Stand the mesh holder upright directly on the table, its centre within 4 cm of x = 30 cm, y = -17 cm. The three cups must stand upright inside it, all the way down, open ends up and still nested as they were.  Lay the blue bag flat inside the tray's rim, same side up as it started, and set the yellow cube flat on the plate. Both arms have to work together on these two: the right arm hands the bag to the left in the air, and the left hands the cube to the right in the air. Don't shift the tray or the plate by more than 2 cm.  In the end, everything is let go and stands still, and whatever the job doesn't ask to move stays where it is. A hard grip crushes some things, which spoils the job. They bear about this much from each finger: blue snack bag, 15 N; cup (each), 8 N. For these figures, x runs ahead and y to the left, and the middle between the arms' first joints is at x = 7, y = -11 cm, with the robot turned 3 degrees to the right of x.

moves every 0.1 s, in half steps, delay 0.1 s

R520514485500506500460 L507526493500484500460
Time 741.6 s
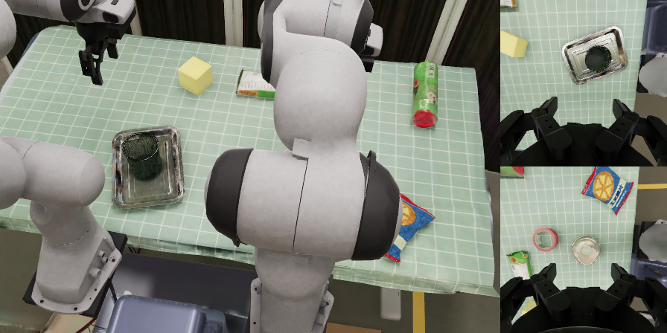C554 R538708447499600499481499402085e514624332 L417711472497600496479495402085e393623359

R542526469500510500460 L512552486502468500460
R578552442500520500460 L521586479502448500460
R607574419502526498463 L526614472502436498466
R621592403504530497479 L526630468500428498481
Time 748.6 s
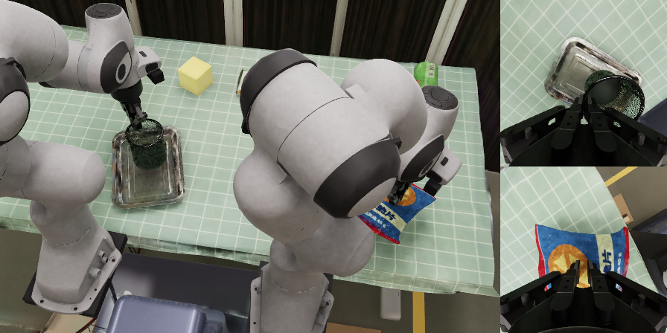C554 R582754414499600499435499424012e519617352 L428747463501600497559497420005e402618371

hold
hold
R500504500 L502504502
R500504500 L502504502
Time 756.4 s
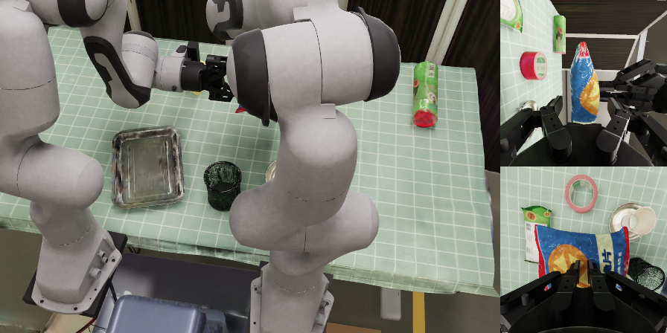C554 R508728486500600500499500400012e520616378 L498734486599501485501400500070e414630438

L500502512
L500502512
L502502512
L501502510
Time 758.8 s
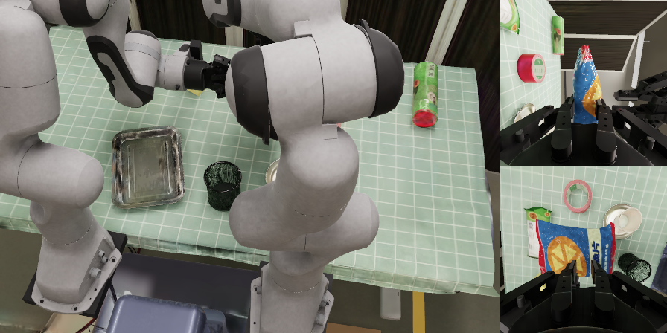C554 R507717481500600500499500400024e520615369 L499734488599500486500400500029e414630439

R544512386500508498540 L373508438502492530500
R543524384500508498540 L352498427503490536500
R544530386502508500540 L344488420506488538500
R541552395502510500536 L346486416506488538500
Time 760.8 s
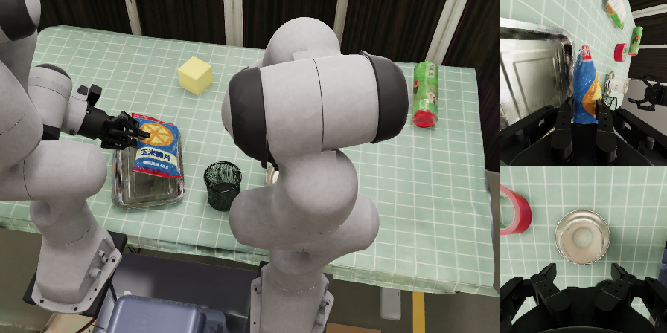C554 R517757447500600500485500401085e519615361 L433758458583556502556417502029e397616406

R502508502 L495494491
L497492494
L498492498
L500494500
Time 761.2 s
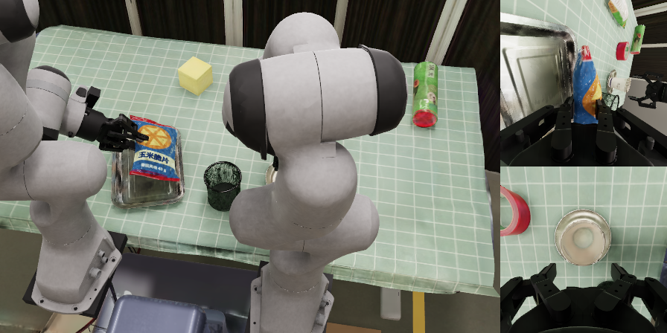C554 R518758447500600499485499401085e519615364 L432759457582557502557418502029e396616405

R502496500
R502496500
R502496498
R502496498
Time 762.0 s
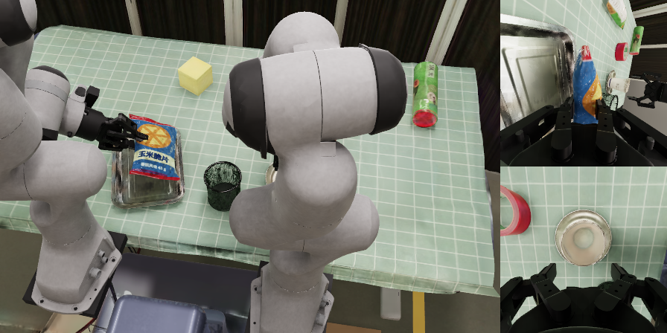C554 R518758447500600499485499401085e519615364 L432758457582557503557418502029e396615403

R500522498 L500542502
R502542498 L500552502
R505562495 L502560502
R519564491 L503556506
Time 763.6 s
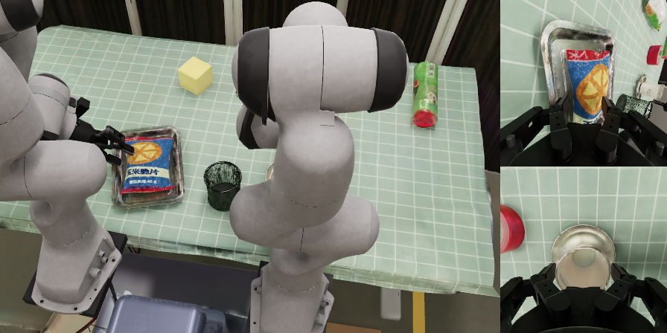C554 R526768446501600500485500401085e521615376 L417771456568573504573432505052e396617412

R498502500500500502480 L451456499500504514500
R498498500500500502480 L452424529503500506500
R496498501500502502494 L450404558
R494498501 L480398598510500500500
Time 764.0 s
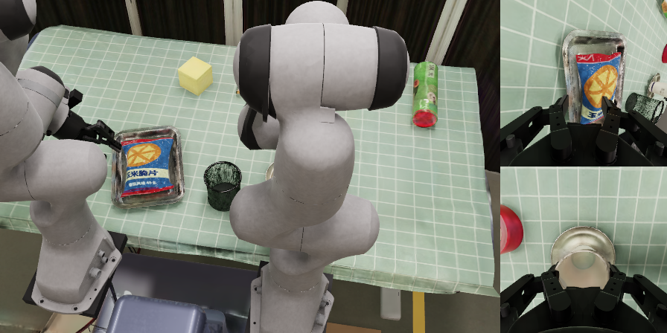C554 R527768446500600500486500401065e522615377 L410769457561580500579439504052e395616405

R494498501 L510400632514504502500
R494486501 L554428646526514508533
R496474501 L593454646535522515533
R498440500 L622480641541526520531
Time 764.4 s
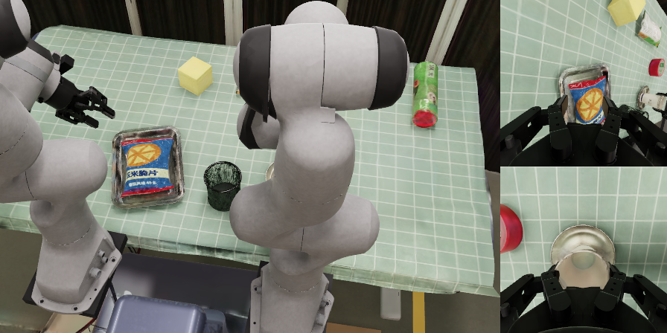C554 R526768446500600500485500401065e522615376 L407753475558581509582442498060e397615394

R500406500 L638496639548528523518
R496370499 L637510635550530525506
R491348497 L634520638548532525500
R483350492 L628542641549532527500
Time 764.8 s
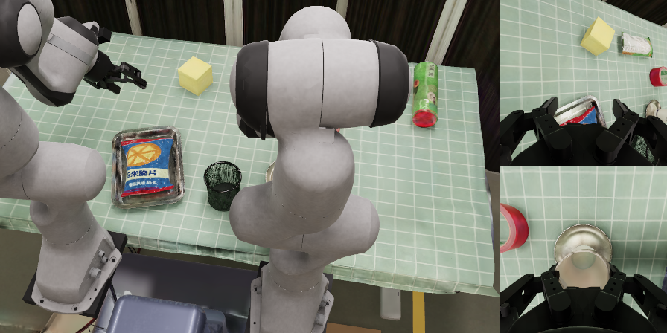C554 R526760447499600498485498401065e521615367 L425747495549584524587457474085e401615398

R478362485 L627560645549530529500
R481406483 L615582634545528528500
R489444483 L592588602532522522500
R498474484 L580594591527520520500
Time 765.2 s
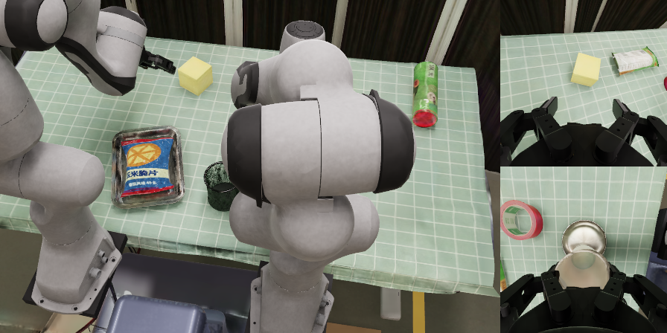C554 R523742447499600500487500401065e519618346 L441748513542581541586479453085e407618413

R502490486 L562584576521514517500
R502494486497504496500 L562582574523514517500
R502492488 L563582571523514517500
R503492491 L550570553516510514500
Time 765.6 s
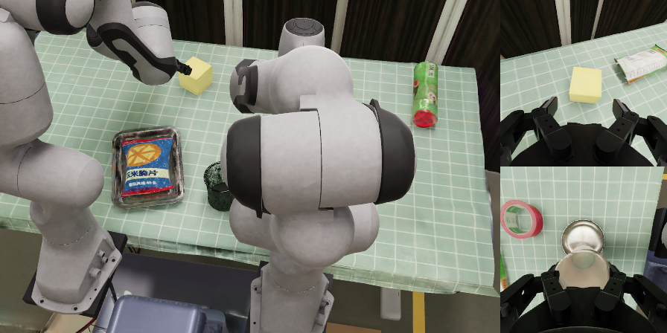C554 R522741446499600500486499401065e519619343 L449756523540577549583492445085e413624428

R503492495 L538558535508508511500
R506492497 L525544520503504506500
R506496497 L518534511
R508498499 L513526508
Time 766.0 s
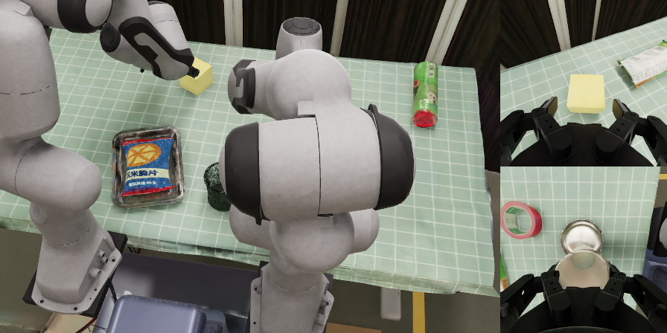C554 R522740445499600500485500401065e519619342 L453761528539577551581499441085e417628434

R506500499 L517526504
R504502501 L517526504
R502502502 L514524502
L509516503
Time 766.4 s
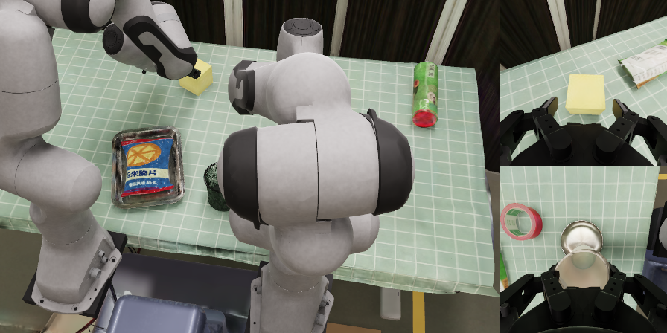C554 R522740445500600500485500401065e518620340 L453762528538576552581500441085e418629435

L503506504
L498498502
L496492501
L498492498
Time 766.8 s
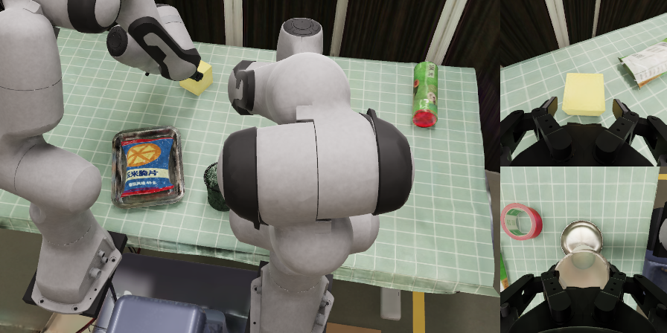C554 R522740445500600500485500401065e518620340 L455765529538577551581500441085e420631438

L499492496
L499492496
L499492496
L499492496
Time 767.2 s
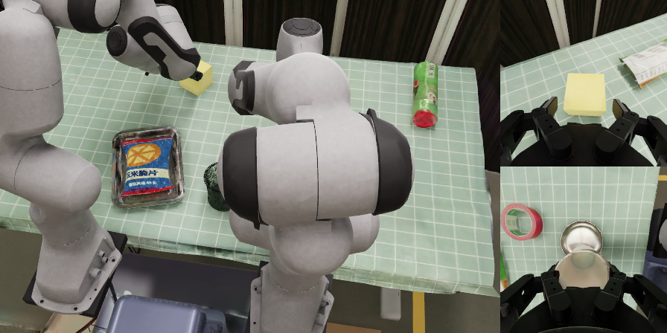C554 R523740445500600500485500401065e518620340 L454765529537577552581500441085e420631438

L499492496
L499492496
R475496496 L502502498
R450490487 L502514500
R412488477 L502534502
R380482467 L505554505
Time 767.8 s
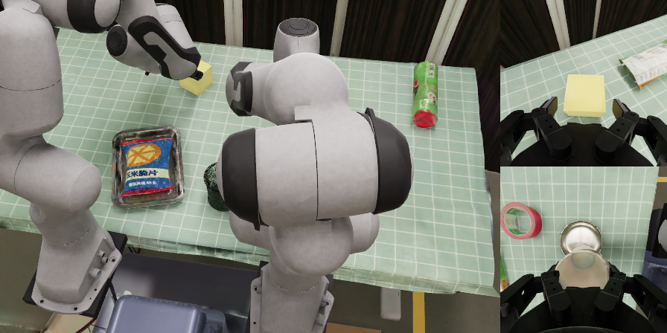C554 R521740444502600499486500401065e518620340 L455765530538576552581500441085e420631438

R361482462 L505572509
R358482458503502506500 L506586511496498503500
R362486456503504506500 L506572511
R366492455503504506500 L506554513
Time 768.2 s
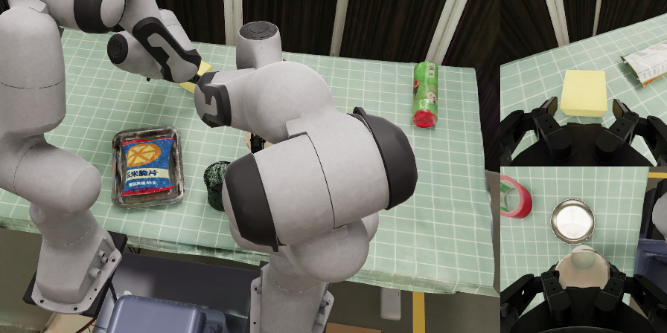C554 R502739440503600499487499401065e519621337 L455770529538576553581499442085e421633440

R379494459503504506500 L506536513
R391496464501504506500 L504524514
R426494477501504508500 L502520512
R454494487499504508500 L501520508
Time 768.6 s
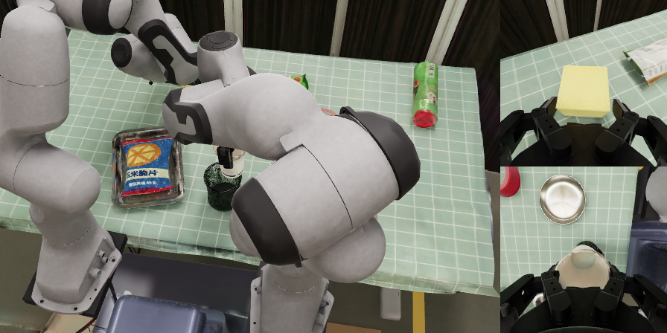C554 R488740435503600500487500401065e521622335 L456773530538576552581499442085e423635442

R473496494499504508500 L501518504498500502475
R481496497499504508500 L500514502498500502475
R481496497499504506500 L500506500500500500478
R481496497499504506500 L500500500500500500492
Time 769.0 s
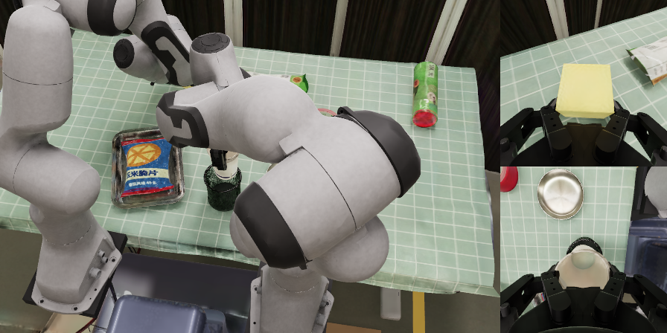C554 R484739434503600500487501401065e521622335 L456776531537577552581500442068e424637444

R483496496499504506500 L497490496
R488498498 L497476496
R493500497 L502434490
L508392483
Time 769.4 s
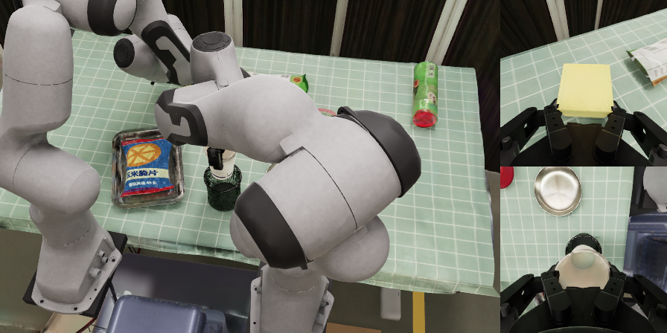C554 R482739433500600500485500401065e522622335 L456775532537577552582500442062e424636443

L519364467
Re491502495 L529350453
Re491502495 L519382453
L505422455
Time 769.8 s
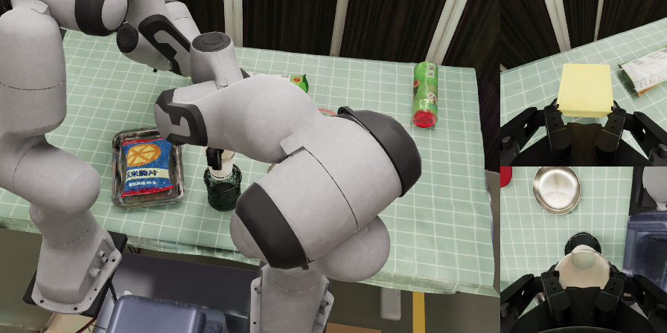C554 R481739433499600500484499401065e522622335 L459762531535577553582501443061e422632438

R504500501 L492458463
R507500503 L486480472
R507500503 L488486475
R507498503 L489484481
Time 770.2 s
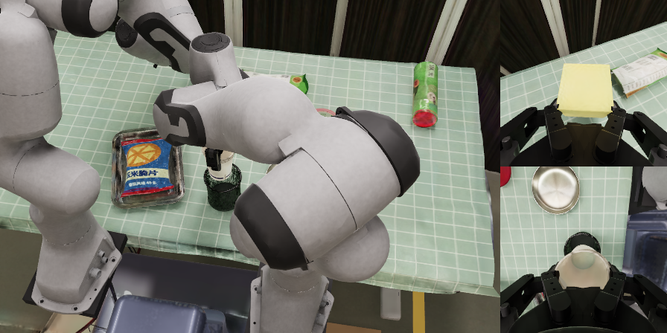C554 R481739433499600500484499401065e521622335 L460757528536577553582501443061e421628433

R504498501 L493480483
L496478488
L499482492
L501490496
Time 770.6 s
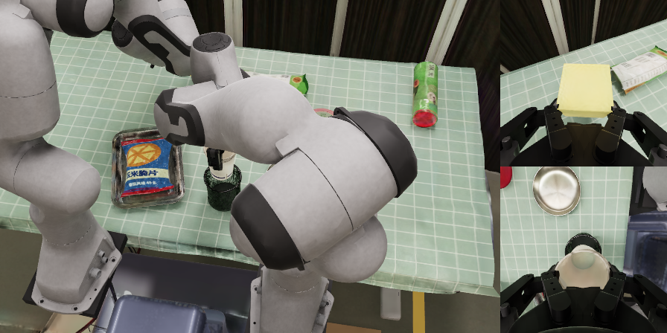C554 R482739433500600500484500401065e520622335 L459756526536577552582500443061e419627431

hold
L502506502
L503508504
L501508506
